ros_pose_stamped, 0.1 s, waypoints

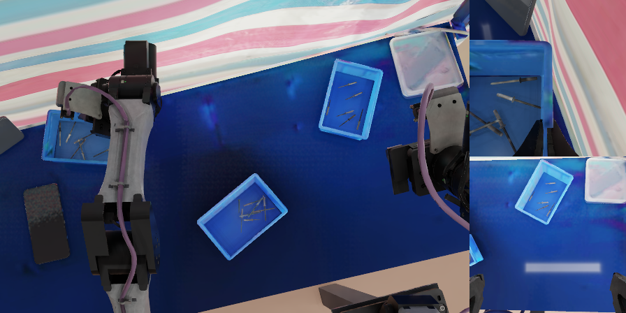R 270 -273 313, 45 0 -89, 1 -100 0, 90. L 508 246 72, 21 72 -66, 95 -30 -2, 2. Camera 190 27 1122, 16 -4 -99, -24 -97 0
right_pose: {position: {x: 0.2704, y: -0.2734, z: 0.3127}, orientation: {x: -0.972, y: -0.004, z: -0.233, w: 0.001}}
right_gripper: {position: 0.0896}
left_pose: {position: {x: 0.5084, y: 0.2456, z: 0.0718}, orientation: {x: -0.737, y: -0.538, z: -0.324, w: 0.250}}
left_gripper: {position: 0.0017}

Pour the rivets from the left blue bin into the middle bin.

left_pose: {position: {x: 0.5061, y: 0.2513, z: 0.1192}, orientation: {x: -0.736, y: -0.542, z: -0.324, w: 0.245}}
left_gripper: {position: 0.0000}
